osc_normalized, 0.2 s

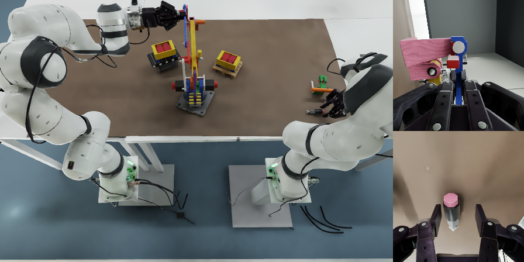R 253 -588 33, 0 34 -94, -100 4 1, 49. L 522 78 349, 4 -100 3, -7 3 100, 10. Camera -294 6 982, 42 2 -91, 1 -100 -2

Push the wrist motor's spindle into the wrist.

[0.001, 0.004, -0.005, 0.000, 0.000, 0.000, -0.11, 0.000, 0.000, 0.000, 0.000, 0.000, 0.000, 1.00]
